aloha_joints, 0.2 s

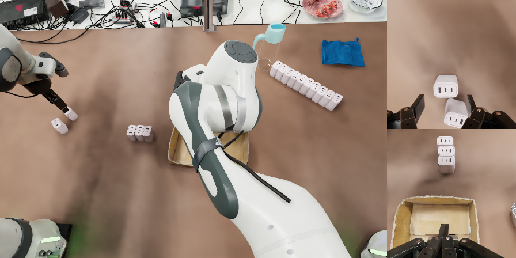R joints 121 73 -83 -108 95 109 -74, 358 58 135, 5 34 -94, 99 -14 0, 0. L joints 1 7 2 -144 1 150 40, 464 560 88, -1 0 -100, -60 -80 1, 66. Camera 7 0 782, 46 7 -89, 4 -100 -5
[0.014, 0.122, 0.043, -2.511, 0.011, 2.625, 0.692, 0.75, 2.111, 1.273, -1.451, -1.892, 1.658, 1.896, -1.288, 0.00]

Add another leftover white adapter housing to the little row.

[0.011, 0.211, 0.039, -2.505, 0.007, 2.715, 0.688, 0.75, 2.111, 1.273, -1.451, -1.892, 1.658, 1.896, -1.288, 0.00]
